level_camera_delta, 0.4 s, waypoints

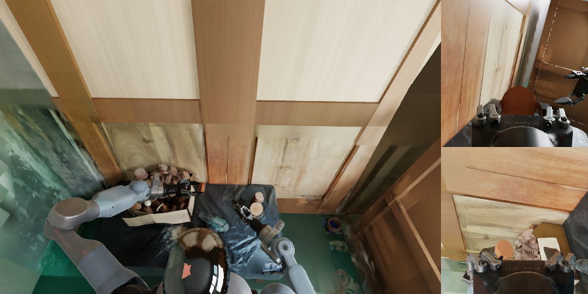R 57 1019 549, -66 10 75, 18 98 2, 87. L -110 1003 639, 95 24 19, 24 -17 -96, 63. Camera 1296, -1 74 68, 100 1 0

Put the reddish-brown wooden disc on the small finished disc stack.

R460494539494503532499 L584504487521507471483
